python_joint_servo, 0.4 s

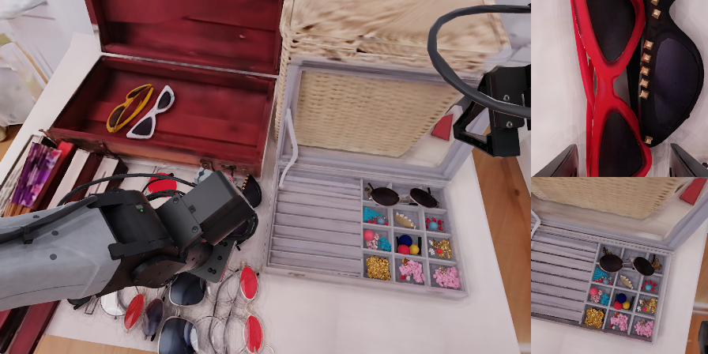R joints -12 77 98 -85 -6 -10, 275 -313 308, 46 5 -89, 10 -100 0, 98. L joints -61 105 63 -30 -11 -31, 247 4 30, 33 -15 -93, -38 -92 1, 52. Camera 72 -54 552, 50 -6 -86, -2 -100 6
right.servo_j([-0.217, 1.344, 1.716, -1.475, -0.097, -0.181])
right.gripper.move(0.098)
left.servo_j([-1.073, 1.825, 1.091, -0.515, -0.189, -0.534])
left.gripper.move(0.052)

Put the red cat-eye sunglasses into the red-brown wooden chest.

left.servo_j([-1.071, 1.849, 1.075, -0.502, -0.186, -0.533])
